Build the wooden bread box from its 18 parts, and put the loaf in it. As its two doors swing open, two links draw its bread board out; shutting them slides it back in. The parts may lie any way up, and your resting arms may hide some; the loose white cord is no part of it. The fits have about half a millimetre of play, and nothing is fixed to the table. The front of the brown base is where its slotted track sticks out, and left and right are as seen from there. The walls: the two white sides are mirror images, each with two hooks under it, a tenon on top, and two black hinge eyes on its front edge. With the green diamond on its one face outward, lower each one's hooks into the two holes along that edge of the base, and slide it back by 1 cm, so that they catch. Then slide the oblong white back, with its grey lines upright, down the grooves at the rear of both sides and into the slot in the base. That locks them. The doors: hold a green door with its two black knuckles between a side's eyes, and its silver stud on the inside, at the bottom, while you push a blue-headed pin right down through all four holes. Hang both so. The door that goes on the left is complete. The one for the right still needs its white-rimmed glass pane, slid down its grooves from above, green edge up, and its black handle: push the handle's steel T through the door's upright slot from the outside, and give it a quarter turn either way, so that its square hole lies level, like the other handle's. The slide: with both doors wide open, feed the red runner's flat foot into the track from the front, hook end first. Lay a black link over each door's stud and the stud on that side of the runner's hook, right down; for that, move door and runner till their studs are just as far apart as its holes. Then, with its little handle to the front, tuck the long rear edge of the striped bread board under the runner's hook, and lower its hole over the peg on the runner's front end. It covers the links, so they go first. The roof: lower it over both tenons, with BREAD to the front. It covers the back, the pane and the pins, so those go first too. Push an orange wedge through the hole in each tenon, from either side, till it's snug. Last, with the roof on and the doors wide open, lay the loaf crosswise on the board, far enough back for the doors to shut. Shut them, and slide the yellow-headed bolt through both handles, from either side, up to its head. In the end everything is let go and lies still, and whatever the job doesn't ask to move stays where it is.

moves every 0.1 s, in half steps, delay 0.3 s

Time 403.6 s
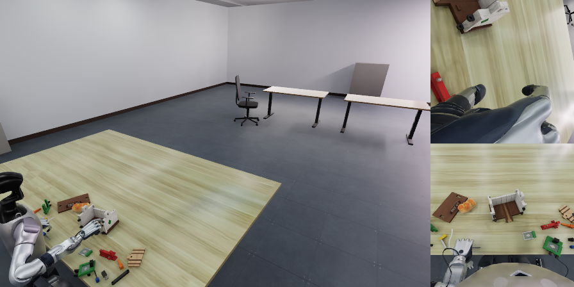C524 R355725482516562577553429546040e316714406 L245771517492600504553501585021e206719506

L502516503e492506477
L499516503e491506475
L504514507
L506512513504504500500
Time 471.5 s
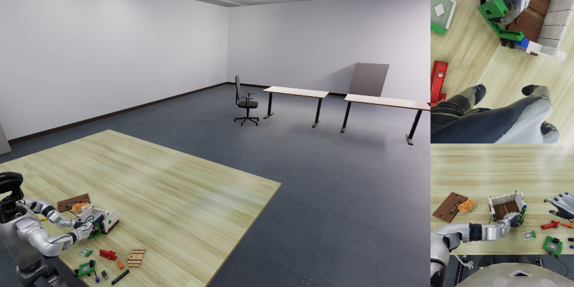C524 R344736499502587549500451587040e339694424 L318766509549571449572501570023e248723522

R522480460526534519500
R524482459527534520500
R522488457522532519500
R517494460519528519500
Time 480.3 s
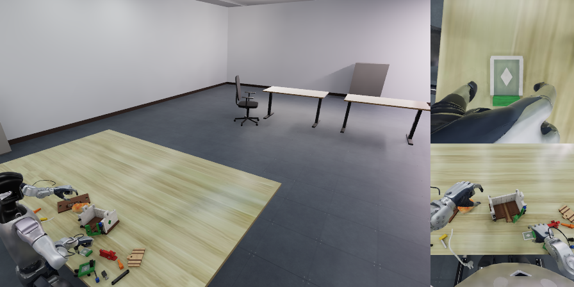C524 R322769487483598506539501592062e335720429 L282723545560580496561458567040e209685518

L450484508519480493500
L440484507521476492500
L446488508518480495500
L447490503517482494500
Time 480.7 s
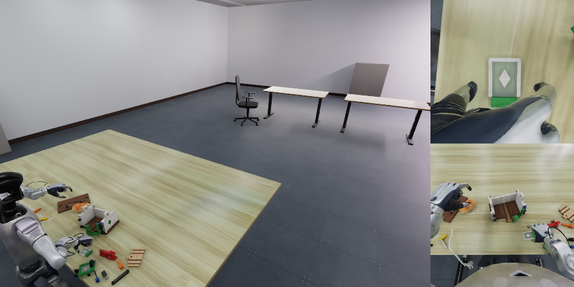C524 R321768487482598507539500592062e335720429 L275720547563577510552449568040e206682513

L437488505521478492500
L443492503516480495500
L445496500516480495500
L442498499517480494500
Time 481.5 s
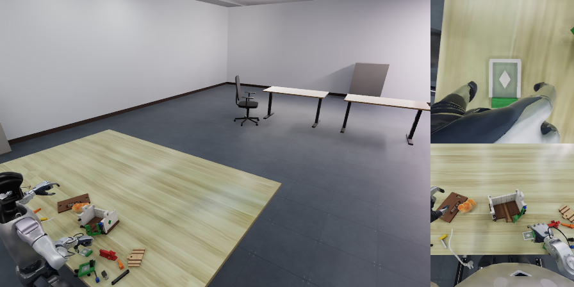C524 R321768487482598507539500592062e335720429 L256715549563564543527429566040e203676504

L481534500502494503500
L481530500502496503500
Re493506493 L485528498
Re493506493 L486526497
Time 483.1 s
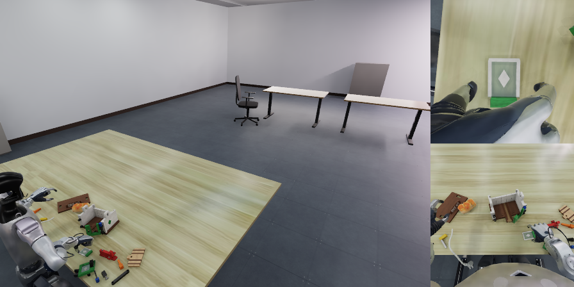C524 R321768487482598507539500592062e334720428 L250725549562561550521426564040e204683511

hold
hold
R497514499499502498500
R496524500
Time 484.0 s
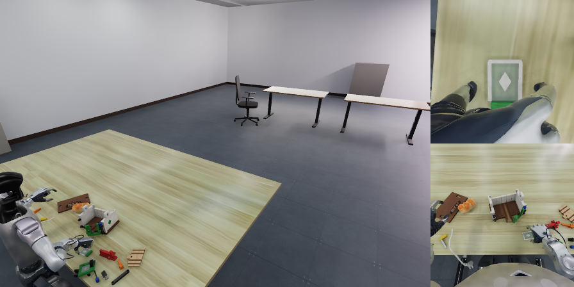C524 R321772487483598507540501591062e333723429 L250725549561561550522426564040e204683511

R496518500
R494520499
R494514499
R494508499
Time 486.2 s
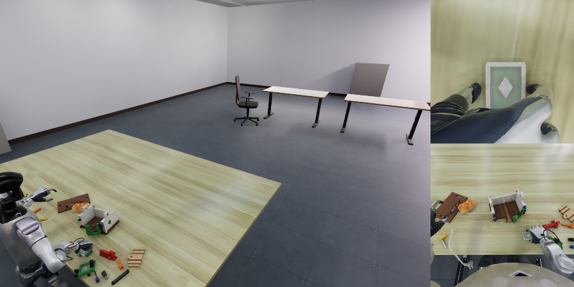C524 R320776488483598508541500591043e331725429 L250725549561561550522426564040e204683511

R498500497498500501460
hold
hold
hold
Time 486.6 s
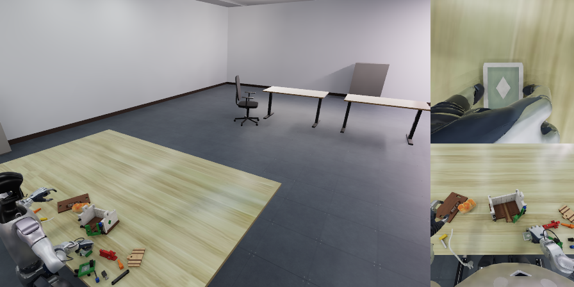C524 R320776488483598508540500591043e331725429 L250725549561561550522426564041e204683511

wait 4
R500482500502500499490 L520516513492506503509
R499464503503498498490 L542534528483512506509
R500450504505498497490 L553540538479516508506
R498454515512492490490 L556538540478516510500
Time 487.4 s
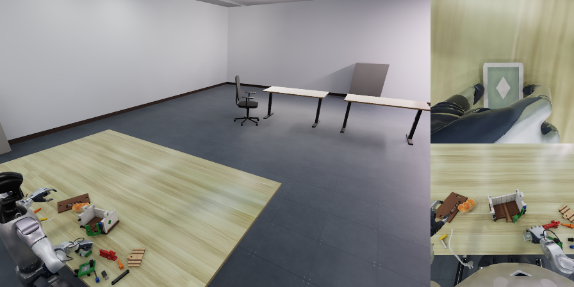C524 R320776487482598507541501591043e331725429 L250725549561561550522426564042e204683511

R495462522521488484490 L561536539479516511500
R493470523523486480490 L561530537479516508500
R495470525525484479490 L563524536480516510500
R493470526528482480490 L568518535479516511500
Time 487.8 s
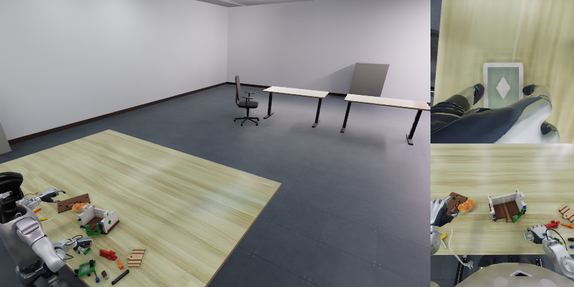C524 R320770487484598508538498592043e333723429 L260733554562570535534436569047e207687516

R493472523526484481490 L567514531480516510500
R493472523525482479490 L570506529480516510500
R495474522524482478490 L576502525479518511500
R494476520523484480490 L569494522482516509500
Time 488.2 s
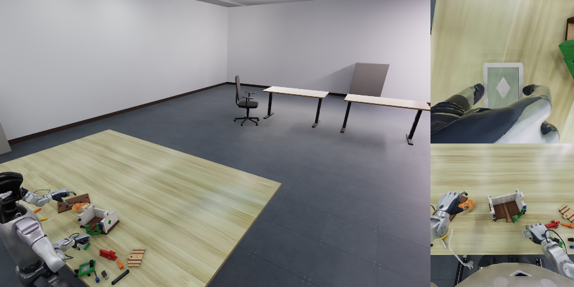C524 R318766491494597522528480594043e332723428 L273739559559579516548450572047e213692523

R495474522525484479490 L569488515481516512500
R492470524528482477490 L576482511480518513500
R492474521523484480490 L568480506483516511500
R492472524525482479490 L566474503483516511500
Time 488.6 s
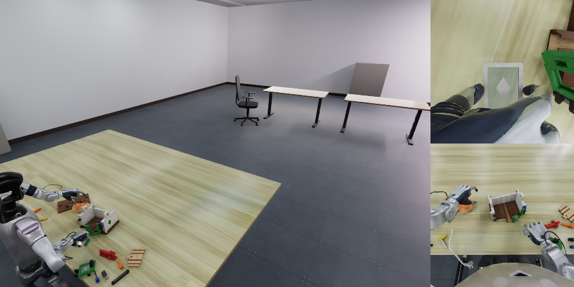C524 R318763493501595532518469593043e332723428 L283741562553585501558462572047e219694527

R490470525528480477490 L572468497481520515500
R492476521523484480490 L562468496485516510500
R490474521525482479490 L556464491483516511500
R490468525528480477490 L559458481481520515500
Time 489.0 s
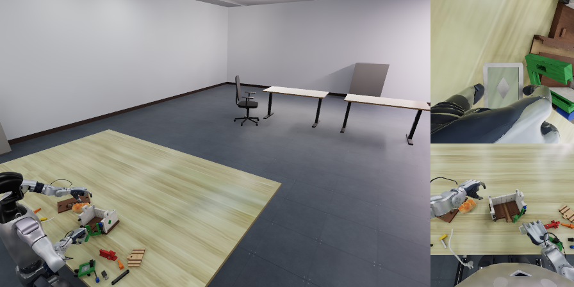C524 R317759496508590544506456589043e332723429 L294741561543589486570477568047e227694531

R488464529532476472490 L574446467477526517500
R488464529532476472490e498506504 L566444462479526518500
R487464527534474471490e498506504 L555442456478526521500
R489462528536476470490 L550442452478528521500
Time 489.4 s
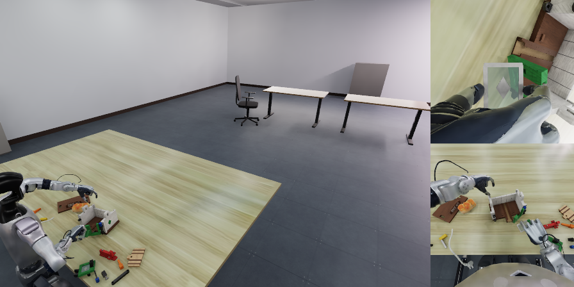C524 R315754500514580559489442581043e332724430 L305737557527591468581496559047e238692533

R491462530536476470490 L540440448481528522500
R491462530534476471490 L534440445481528522500
R489464528534476471490 L524438442482528524500
R489464528534476471490 L521440439482528524500
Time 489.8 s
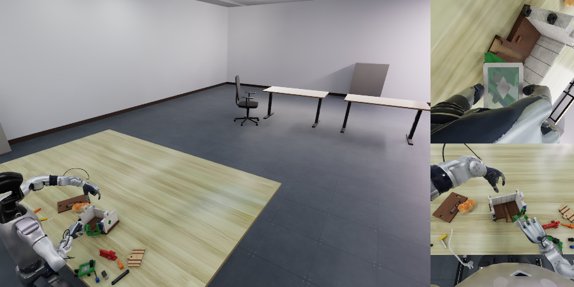C524 R313750504516567572471433568043e332724431 L312732550508589456588515546047e248689532

R489464528534476471490 L512440440485528524500
R489464528534476471490 L506442439485528524500
R489464528532476472490 L500442441486528526500
R491466527532478472490 L497444440486528526500
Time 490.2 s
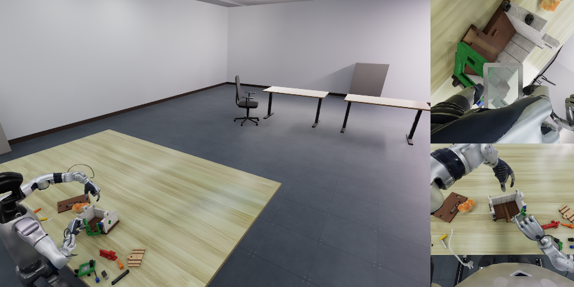C524 R312744509514550585452428550043e333725434 L315725540483583447589535528047e258686529

R496476519523486480490 L499456461491518515500
R496476519523486480490 L501470480495508503500
R495470522525482477490 L504478495
R494464528529480474490 L507480496
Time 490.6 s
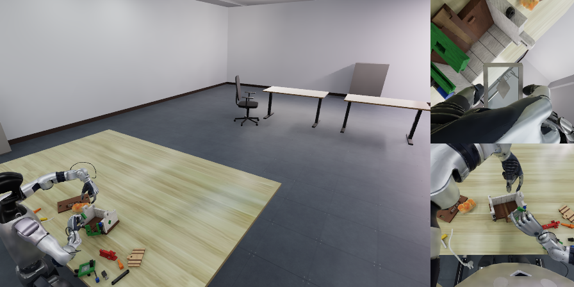C524 R309739513507531595434430528043e334725440 L314718529458573445584554509048e266684525

R495470525526482478490 L508482495
R497476521523486480490 L507482493
R500482514516492488490e509490530 L506486494
R502484511514494489490e510488527 L502492496
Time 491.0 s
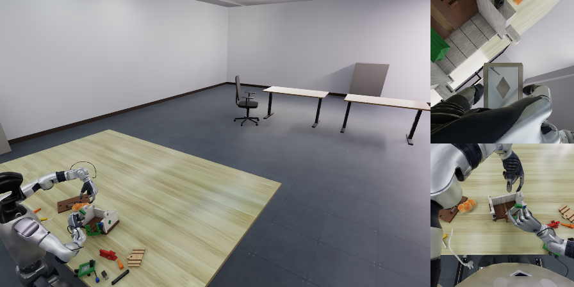C524 R308735516501519598425435513043e335725443 L314717529458572445583555508048e267683525

R500484512513494491490 L503496498
R503486512513494491490
R501480516515492490490
R502480515514492489490
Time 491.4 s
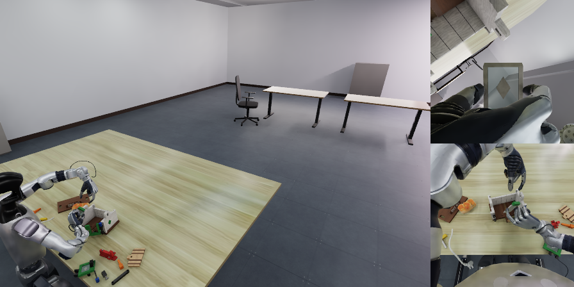C524 R307732518495509599419441501043e336724448 L315716528459573445584553507048e267682524

R504484514510496494490
R506488510507500496490
R505490508
R507488507
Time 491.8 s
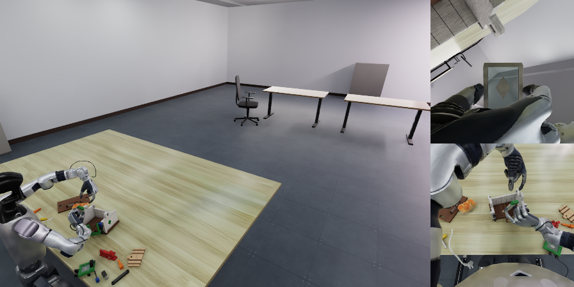C524 R306731519490504599416446494043e336724450 L315715528459573445584553507048e267682524

R507488507
R507488507
R506490506
R503494505
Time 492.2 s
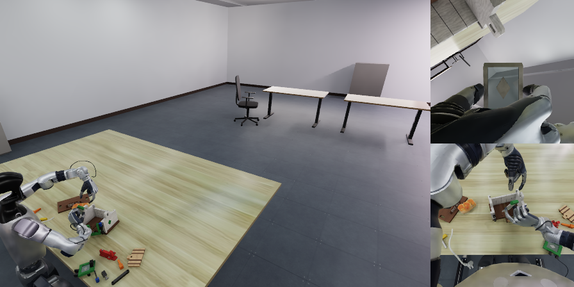C524 R306730520490503599416446493043e336724451 L315715528459573445584553508048e267682524

R502496503
hold
hold
hold
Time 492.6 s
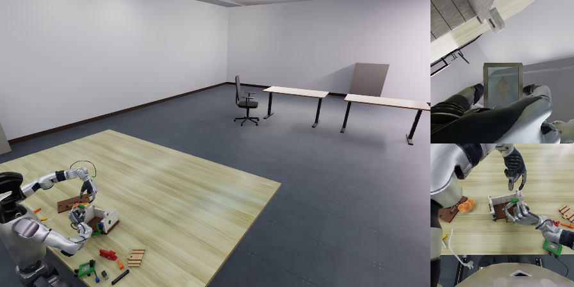C524 R307729520490502600415447493043e336724451 L315715528459573445584553508048e267682524

L492512491500502500500
L486522483502504499500
L483528477
L487530475
L488528481
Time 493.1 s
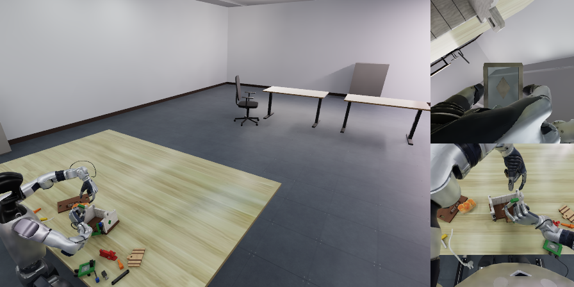C524 R307729521490502600416447493043e336724452 L314715528460574445585552508048e266682525

L489524486
L492518491
L493516493
L491516494
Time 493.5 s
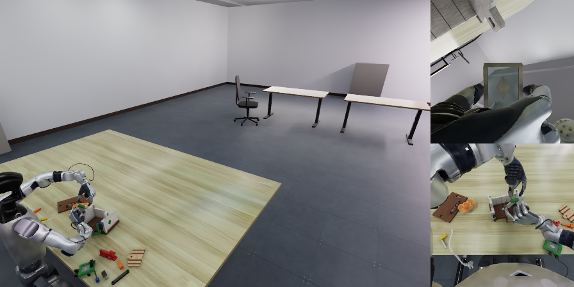C524 R307729521490502600416447493043e336724452 L312720524459574446585552506048e261682527

L490518492
L491516494
L494512494
L496508498
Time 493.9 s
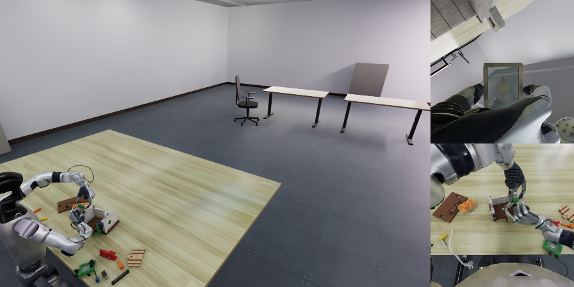C524 R307729521490502600416447493042e336724452 L311721523459573446585552506048e260682528

L497506499
L498504501
L497504502
L498504501
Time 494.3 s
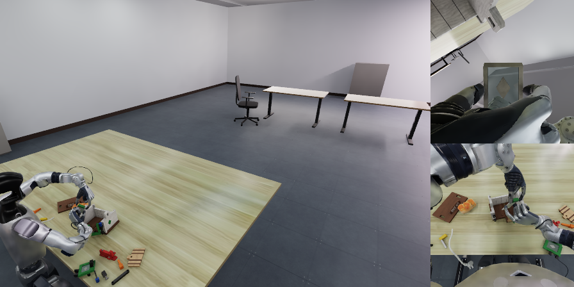C524 R307729521490502600416447493042e336724452 L311722522459573446585552506048e259682529

hold
hold
hold
hold
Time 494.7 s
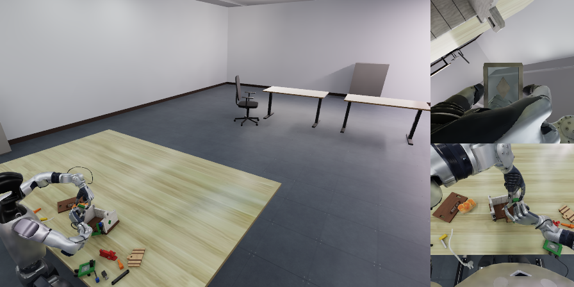C524 R307729521490502600416447493042e336724452 L310723522459573445585553506048e259682529

L500500500499502498460
L500500500499502498460
L500500500500500500465
L500500500500500500466
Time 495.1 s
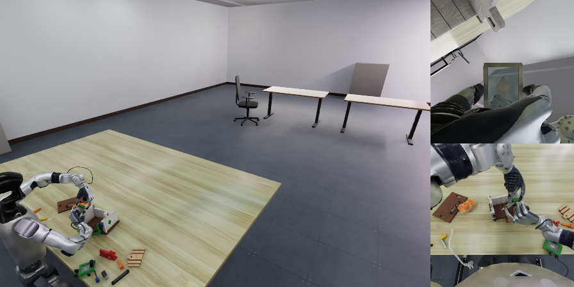C524 R307730521491502600416447493043e336724452 L310723522459573446585552506038e259682529

L500500500500500500466
hold
hold
hold
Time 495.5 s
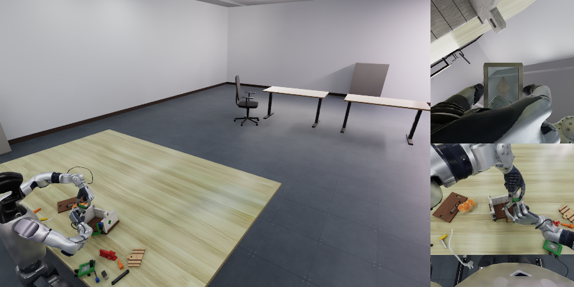C524 R307730521491503600416447493043e336724452 L310723522459573446585552506038e259683529

hold
R499498498501500502518
R499498498501500502518
R499498498501500502516
R501504502496500500505
R501506502
R501506502
R501504502
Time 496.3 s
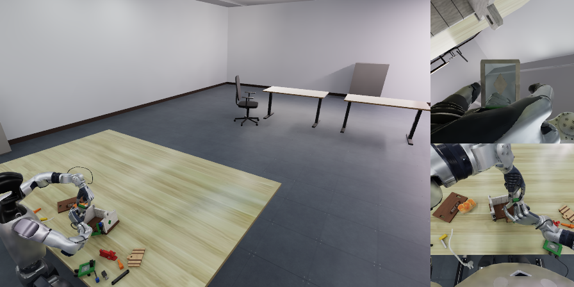C524 R307729520490500600416447492053e336724452 L310723522459573446585552506037e259683529

hold
hold
hold
hold
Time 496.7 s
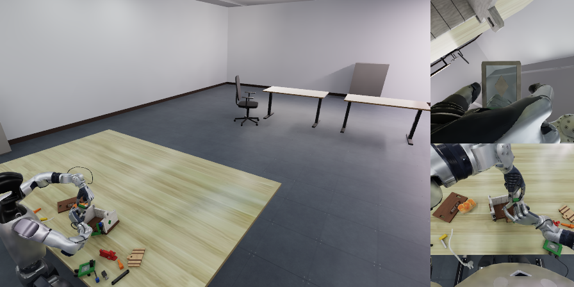C524 R307729520490502599416447493053e337723451 L310723522459573446585552506037e259683529

R502500485
R503500472
R501498464
R495496474
R493496478
R494498480
R497500476
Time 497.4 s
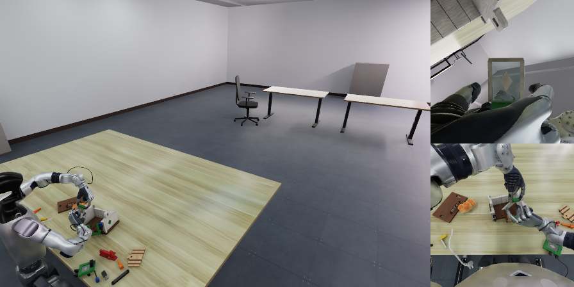C524 R308729517491503600416446494053e337723448 L310723522459573446585552506037e259683529

R498500478e507488496
R496500479e508488497
R496500479
R498502482
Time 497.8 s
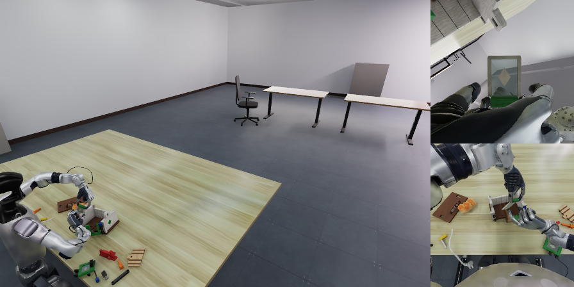C524 R308729514491503600416446494053e338722446 L310723522459573446585552506037e259683529

R498500489
R498500494
R497500495
R497502495
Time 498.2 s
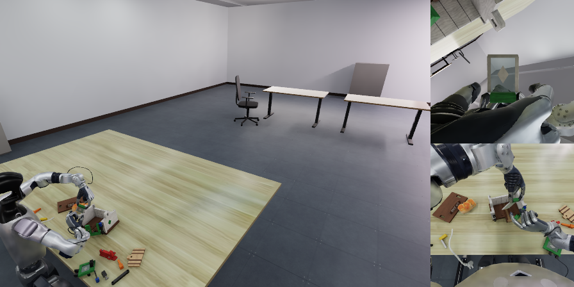C524 R308729511491502600416447493053e339720445 L310723522459573446585552506037e259683529

R497502495
R498502497
hold
hold
